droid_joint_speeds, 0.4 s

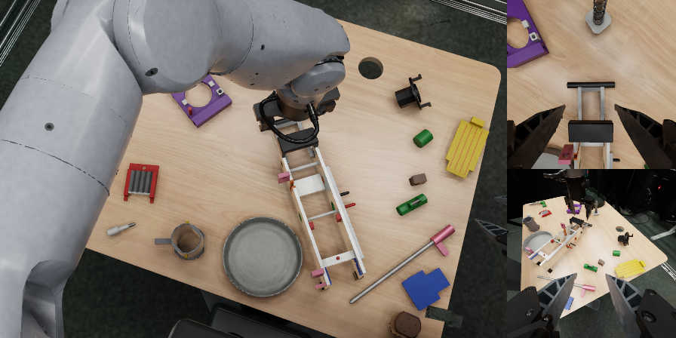R joints -27 -8 -12 -97 50 0 34, 358 -254 187, 30 61 -73, 90 -44 -1, 44. L joints 5 -88 58 -58 154 7 41, 441 71 65, -1 4 -100, 58 -81 -4, 77. Camera 93 23 937, 27 9 -96, 33 -95 0

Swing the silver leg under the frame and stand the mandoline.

[0.00, -0.37, 0.01, 0.27, 0.07, 0.23, -0.13, 0.44, -0.17, 0.12, -0.08, -0.26, -0.07, 0.03, 0.00, 0.00]
